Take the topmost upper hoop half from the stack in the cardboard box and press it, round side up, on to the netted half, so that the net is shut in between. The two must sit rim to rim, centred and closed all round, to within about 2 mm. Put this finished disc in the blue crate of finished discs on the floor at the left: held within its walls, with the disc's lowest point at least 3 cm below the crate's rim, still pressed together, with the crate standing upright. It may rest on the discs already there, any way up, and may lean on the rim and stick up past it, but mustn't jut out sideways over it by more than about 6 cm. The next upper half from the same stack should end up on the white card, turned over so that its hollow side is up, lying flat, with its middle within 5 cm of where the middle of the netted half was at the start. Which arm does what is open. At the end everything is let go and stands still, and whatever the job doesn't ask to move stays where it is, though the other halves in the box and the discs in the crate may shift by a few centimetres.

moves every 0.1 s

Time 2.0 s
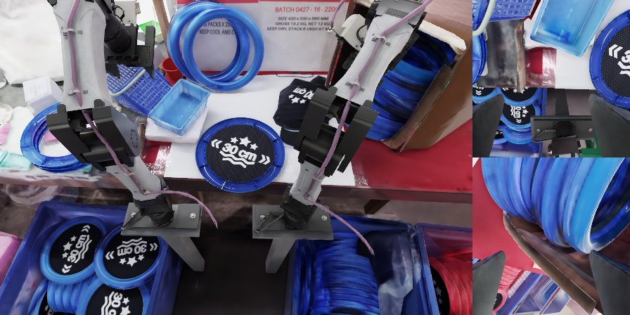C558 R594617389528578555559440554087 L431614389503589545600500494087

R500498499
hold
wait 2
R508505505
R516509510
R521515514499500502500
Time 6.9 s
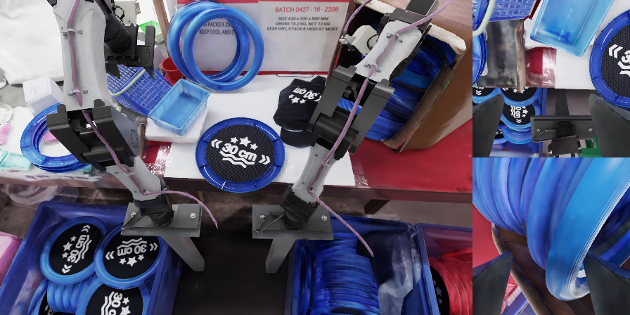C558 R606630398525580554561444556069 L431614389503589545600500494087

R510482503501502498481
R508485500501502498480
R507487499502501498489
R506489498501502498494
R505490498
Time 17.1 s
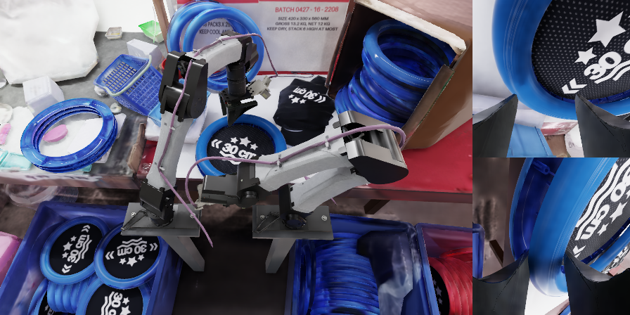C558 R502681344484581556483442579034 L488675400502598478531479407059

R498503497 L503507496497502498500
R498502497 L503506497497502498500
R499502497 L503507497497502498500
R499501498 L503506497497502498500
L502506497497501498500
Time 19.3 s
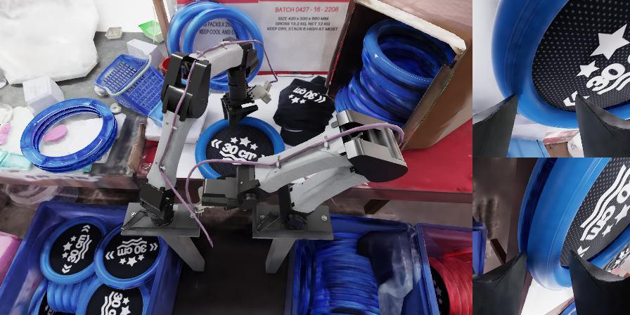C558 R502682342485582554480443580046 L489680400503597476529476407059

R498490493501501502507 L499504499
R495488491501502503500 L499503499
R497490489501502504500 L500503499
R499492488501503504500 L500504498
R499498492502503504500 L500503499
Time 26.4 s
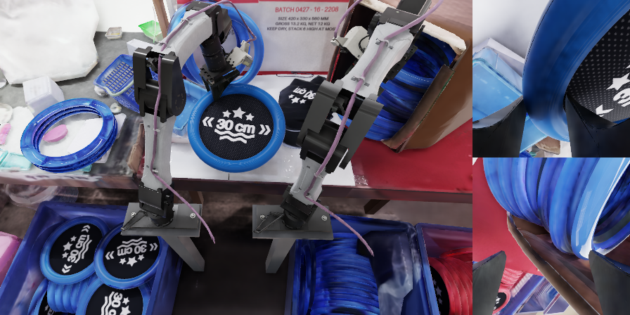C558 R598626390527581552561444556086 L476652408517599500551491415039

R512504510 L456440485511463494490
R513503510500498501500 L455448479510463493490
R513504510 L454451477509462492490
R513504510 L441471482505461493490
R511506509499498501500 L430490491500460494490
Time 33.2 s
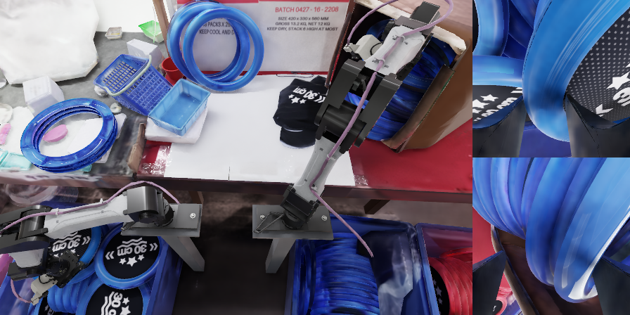C558 R611639398523584550562448559086 L337774304493600506419491558039

R489493488 L505510501
R487491486 L505510501
R488490487 L504509501
R488489487 L503508500
R492490489 L504507500501500499490
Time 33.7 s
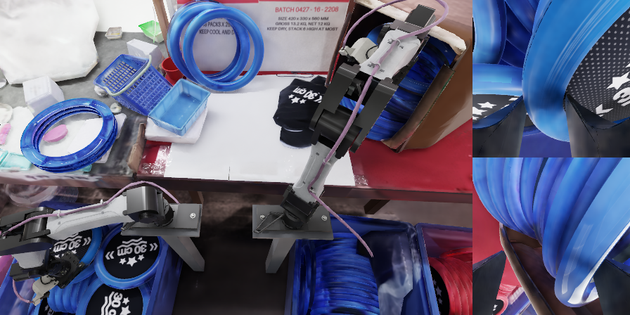C558 R607638395523584550561448559086 L336777304493600505419491558039

R494490491 L505507500
R499487496 L505508500
R503484499 L504508500
R506480502501502499486 L504507500
R510478507502502498486 L504506500
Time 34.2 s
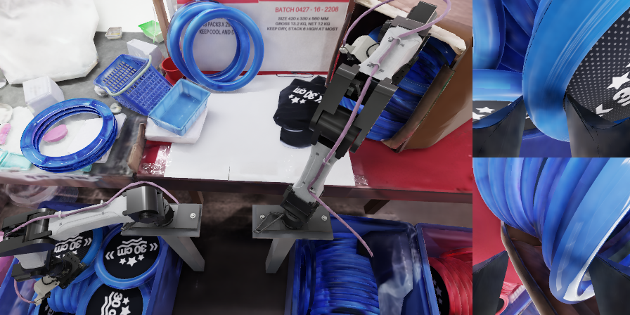C558 R607636395522584550561448560077 L336779304493600505419491558039

R510482507502502498473 L505506500
R509485505501502499481 L505506500
R506487502501502499480 L506506500
R506488500501502499489 L506505500
R504490498501502499478 L506504500
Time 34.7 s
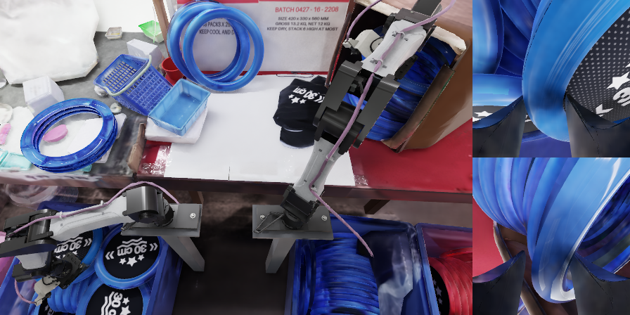C558 R609634397522584550561448560042 L335780303492600505419491559039

R504490499501502499483 L506504500
R504491498501502499462 L506504500
R504492498501502499465 L507503500
R504493499501502499466 L507503500
R504493499501501498466 L506503500
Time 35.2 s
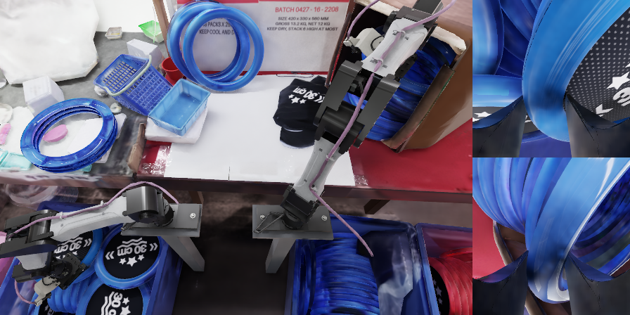C558 R609633398522584550562448559035 L335780303492600506419491558039

R503494499 L505502500
R499493498 L504502501
R497490499 L504502501
R496488498502501498490 L504502501
R495487498502501498490 L503502501
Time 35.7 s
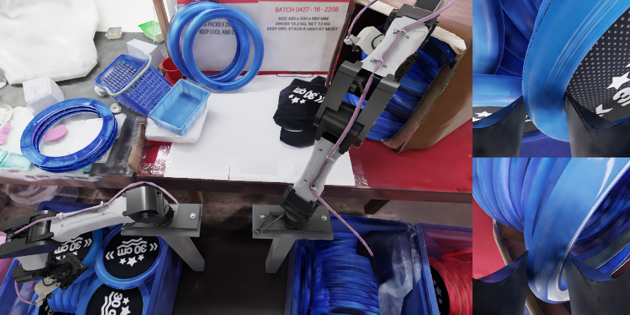C558 R609632397523584550562448559035 L335780303493600506419490558039

R493487498502501498490 L503502501
R491484498503500497490 L503502501
R492483498503500497490 L503502501
R493483498503500497490 L503502501
R494485498503500497490 L503502500
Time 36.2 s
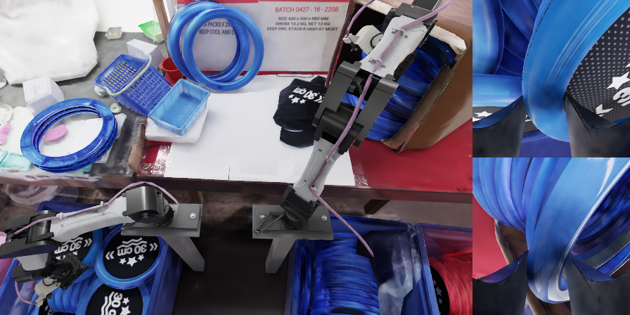C558 R608631397523584550563448558035 L336780303493600507419490558039

R495486498502500497490 L503501500
R495486498502500497490 L502501500
R495485498503499497490 L502501500
R496487498503499497490 L502501500
R498492499 L502501500
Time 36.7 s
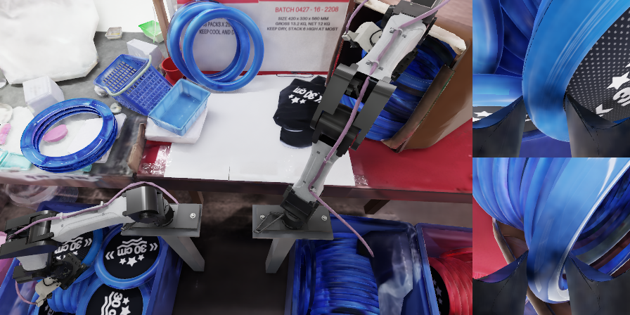C558 R606628397525582552561445557035 L336780303493599507419490558039

L502501500
R501504501 L502501500
R501505501 L502501500
R501505501 L502501500
R501505501 L502501500
R500505500 L502501500
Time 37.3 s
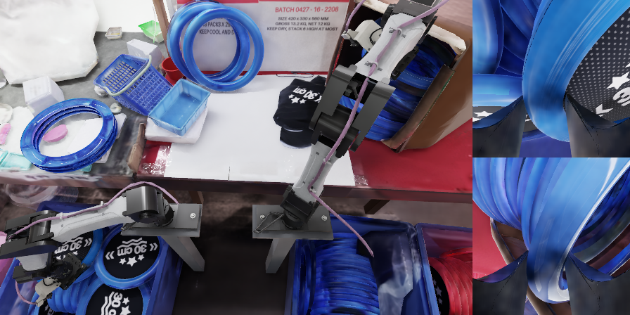C558 R606627397526581552561444556035 L336780303493599507419490558039

R500505500 L502501500
R500505500
R500505500
R500505500
R500504500
R500503500
hold
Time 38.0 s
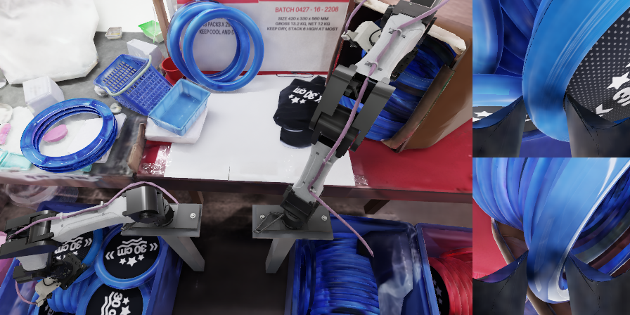C558 R606627397525582552561445557035 L336780303493599507419490558039

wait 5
R487499502505499502490 L502500500500499500523
R474497503511498503490 L501500500500499500523
R460491499513497504490 L501499500500499500520
R452478495516498504490 L494495499
R448474488514499503490 L494493499
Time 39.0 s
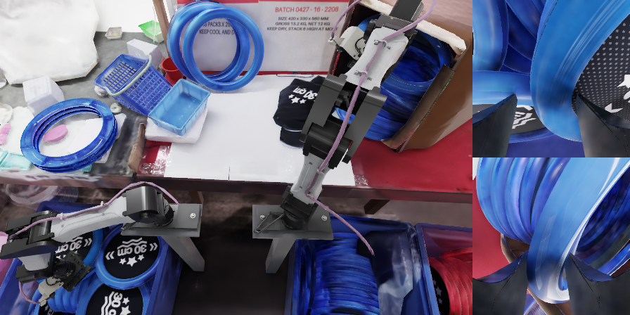C558 R596629397523577560559440554035 L338782304495600507420491559060

R447480482511501504490 L494492499
R447486475507501503490 L494487499
R449488469505502502490 L493482498
R448489463504501501490 L491464497499498503500
R445490459503500501490 L489447495499498503500
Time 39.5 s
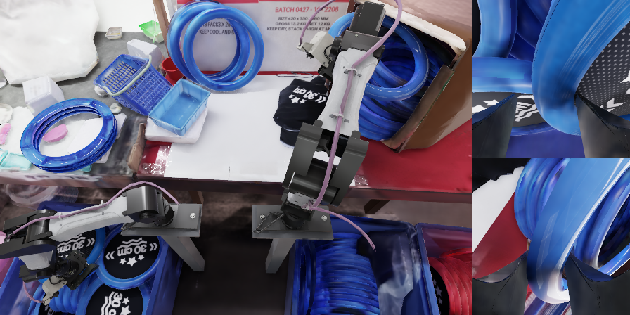C558 R572626388519574565558438553035 L344780305499600508419495559061

R445491457503499500490 L479430490499500505506
R449493456503500500490 L459415484498501510506
R453493456503502501490 L444402478498503515500
R455493457503504502490 L441396477498505516500
R459486467502506510490 L449394478499506515500
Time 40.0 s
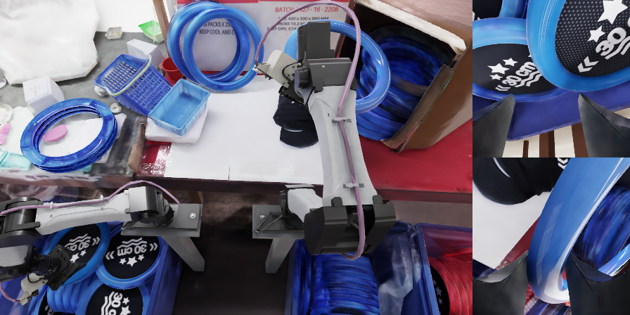C558 R545624372510574567551439560035 L341753302501600508423495564066

R464480476501508517490 L457394481500507515500
R466468488502509527490 L465394484500508515500
R463461496502507534490 L470392486500508515500
R459463498499503539490 L477391490501508516500
R455466498497500542490 L482391492501509516500
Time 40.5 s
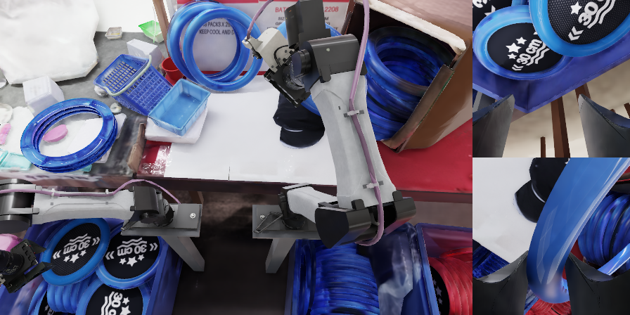C558 R532614369490574566571458557035 L337719297497600508432492573066

R455466497497498543490 L491392494501509516500
R455466496497496544490 L496393496501509516500
R456467495496495544490 L504395500501509516500
R457465494497494544490 L508398503501510517500
R459465494497493545490 L505408520502514518500
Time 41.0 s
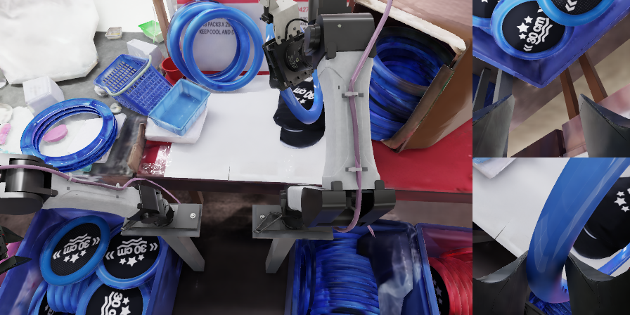C558 R519607372455563563582500558035 L343684296491599510443486581066

R460465495497493545490 L500417535503517520500
R462468494497492545490 L493430557506522522500
R463474491494491545490 L489438576508527522500
R466477488492491545490 L492441585509530523500
R468477485491491545490 L497441586510530523500
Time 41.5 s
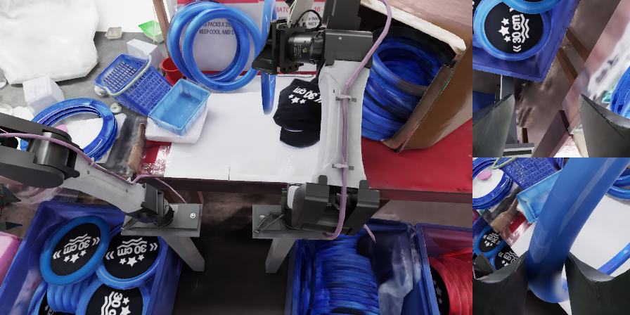C558 R508599378428528563569535564035 L344665319479596520476475594066

R476483480490492533490 L504439584512530523500
R484490476486493521490 L509438583513530523500
R492492481489495512490 L518439582514531523500
R496492488495497506490 L525440581515531522500
R498494490498498504490 L533440578516532522500
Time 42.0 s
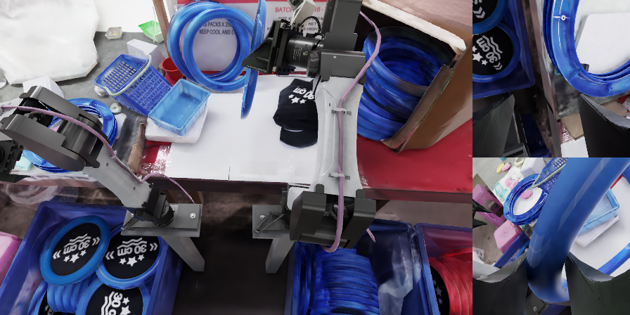C558 R503596375420517557556554562035 L352651350475588541523464591066

R499494492499498503490 L539440575517532521500
R499495493 L547440571517533520500
R499497495 L553440568518533520500
R500498497 L560441562519534519500
L566442557520534518500
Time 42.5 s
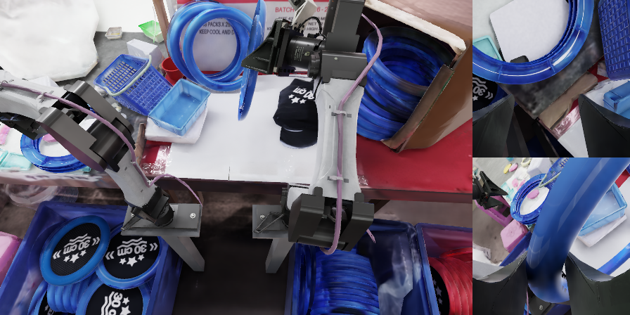C558 R502595373418515556553557563035 L371636375482576563565461565066

L572443550521535517500
L577444545522535516500
L581448538522537515500
L584452533522538513500
L587462525522540511500
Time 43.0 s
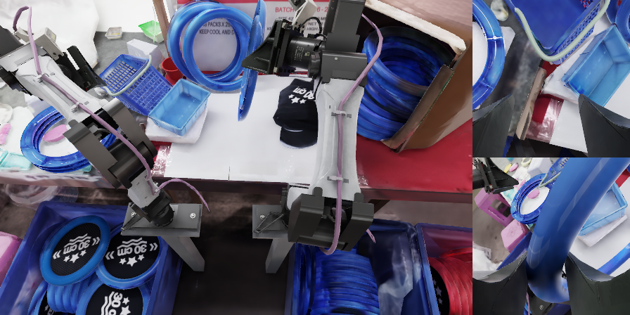C558 R502595373418515556553557563035 L401624391506561579592465520066

L589469520522541510500
L591474511522542508500
L592475505522543507500
L591476496523543506500
L590477490524544505500
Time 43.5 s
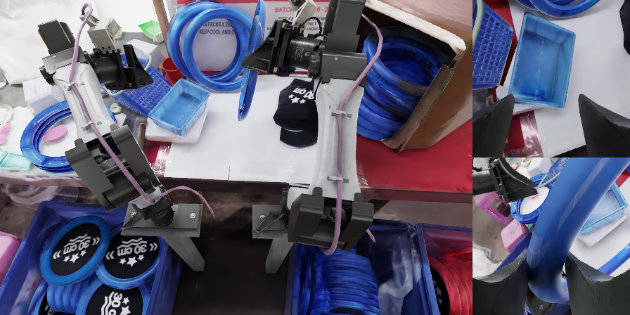C558 R502595373418515556553557563035 L434622395545549575589475463066

L588477480525543504500
L586478473526543502500
L582478464526543500500
L579478458526544498500
L573479451526544496500
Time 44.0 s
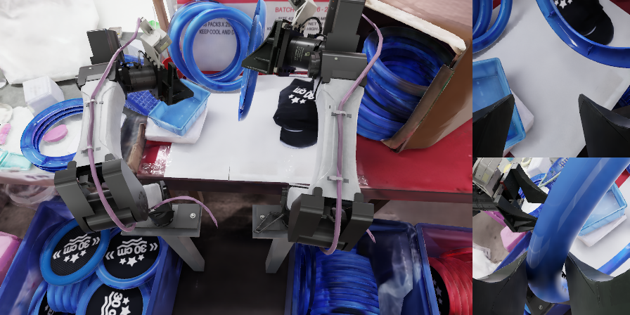C558 R502595373418515556553556563035 L465623385579536550556491418066

L569480446527543494500
L564480440527543492500
L560481434526543491500
L539481450519531492500
L519481468513518493500
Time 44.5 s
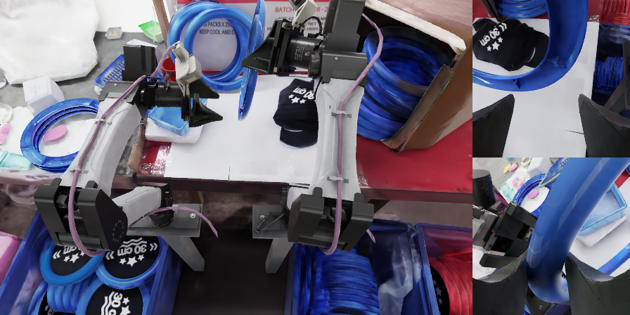C558 R502595373418515556554556563035 L486622367596524514512511401066

L508482482508509494500
L506483484506507494500
L505484484505506495500
L505483484505506495500
L504486487504505496500
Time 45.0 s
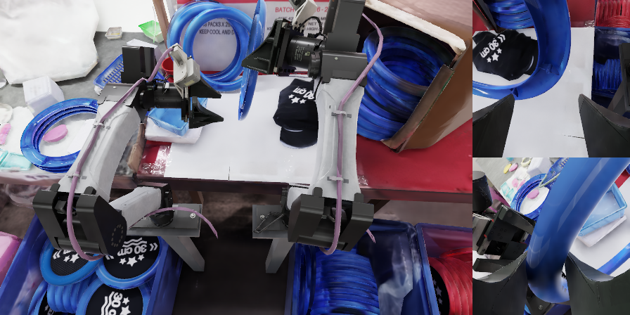C558 R502595373418515556554556563035 L487620364597520511507516402066

L503491492502503497500
L501495497
L500498498
hold
hold
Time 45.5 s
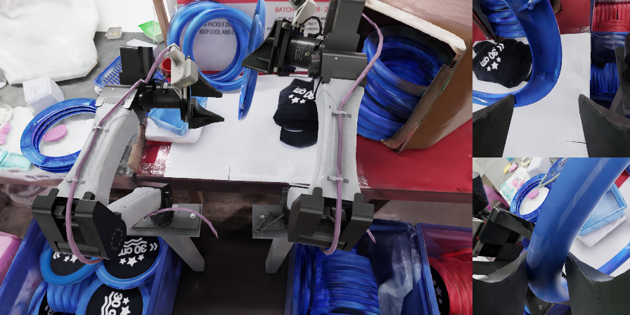C558 R502595373418515556554556563035 L488618362598517508505518402066

hold
L510503502499501500500
L521505504499503501500
L517508502495502502500
L516512505492499503500
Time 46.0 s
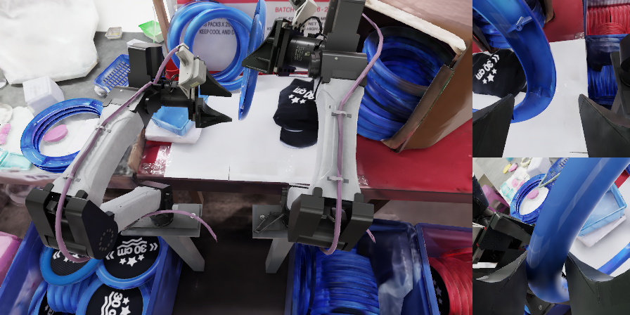C558 R502595373419515556554556563035 L494617361599516502499520402066

L516513509495499503500
L517513509495499503500
L510512509495498503500
L509510509496496502500
L509508508498496502500
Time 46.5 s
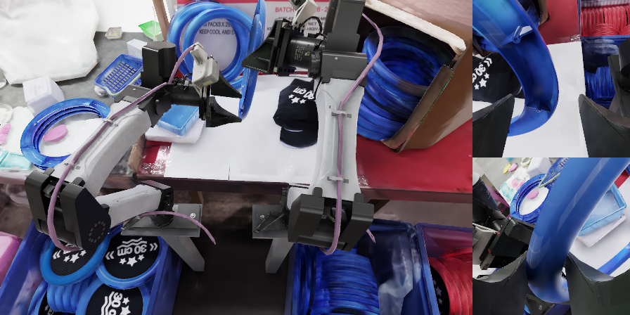C558 R502595373419515556554556563035 L500619362599517498495518402066

L509509507498496502500
L508509508498496502500
L505509508498496502500
L505509508498496502500
L506508508498496502500
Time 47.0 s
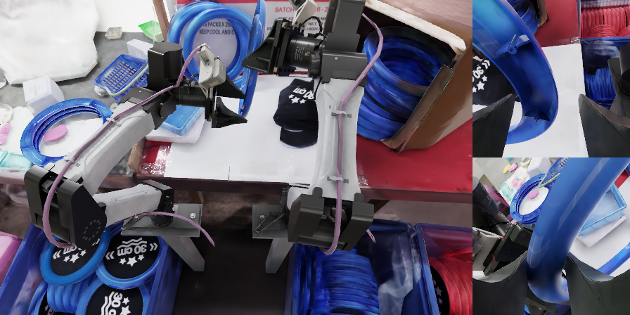C558 R502595373419515556554556563035 L503619362599517498495517402066

L506508507498496502500
L504508508498496502490
L502507508499496502490
L501507508499496502460
L501506507500496502460
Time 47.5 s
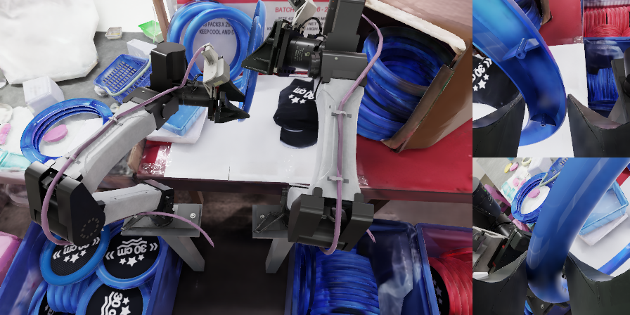C558 R502595372418516556553557562035 L504620363598517500497517401041

L501506504499498502460
R500499502 L501506503499499501461
L501505502499499501461
L501505502499499501461
L500505501
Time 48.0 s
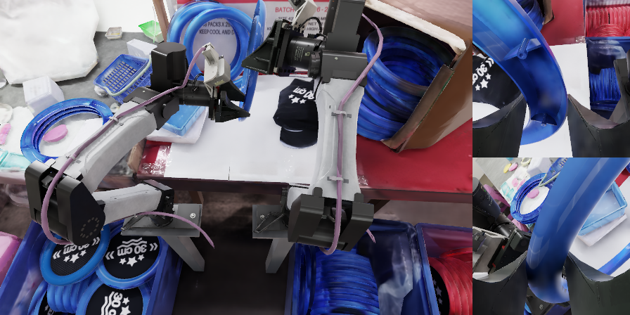C558 R502595373418515556554556563035 L504620364598517501498517402040

L500505500
L500505500
L500505500
L500505500
L500505500
L500505499
L500505499
R500500500500500500532 L500505499
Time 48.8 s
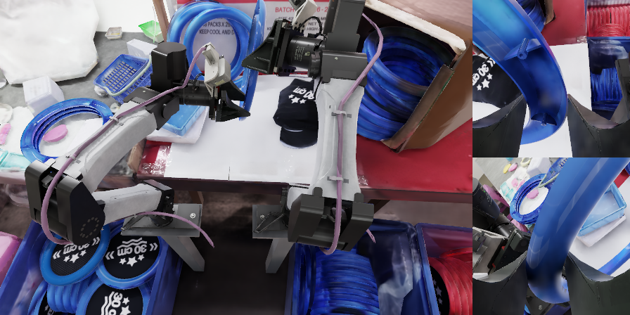C558 R503595373419515556554556563037 L504620364598518502499518402040

R500500500500500500532 L500505499
R500501499499500500527 L500505499
R500503497 L499495501
R499502497 L499494501
R499501497 L499494501
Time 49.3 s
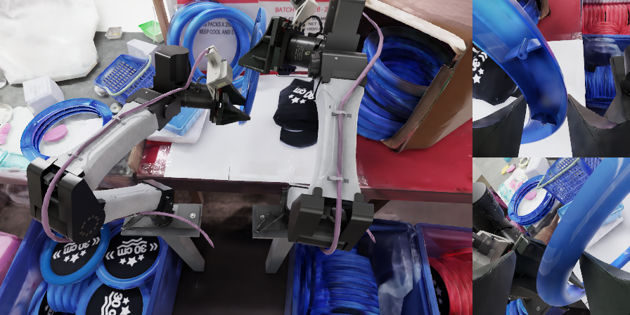C558 R503595373419515557555555563065 L504623363598520501498513401040

R499501498 L499494501
L499494501
L500494501
R500500498 L499494500
R501499498 L499495500
